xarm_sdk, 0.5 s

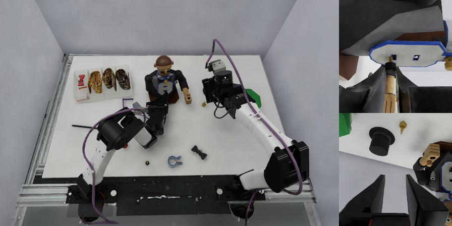R 381 -200 188, 79 10 -60, -25 95 -17, 37. L 427 7 91, 100 1 1, -1 1 100, 15. Camera -170 17 962, 50 -3 -87, -2 -100 3
right.set_servo_cartesian([381.3, -200.1, 188.2, -164.4, 51.3, -153.3])
right.set_gripper_position(345)
left.set_servo_cartesian([427.3, 7.1, 91.4, 89.7, 0.6, 90.7])
left.set_gripper_position(140)

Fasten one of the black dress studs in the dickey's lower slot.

right.set_servo_cartesian([381.4, -200.1, 188.3, -164.3, 51.3, -153.2])
left.set_servo_cartesian([429.8, 6.2, 95.9, 89.6, 1.3, 91.2])
left.set_gripper_position(0)
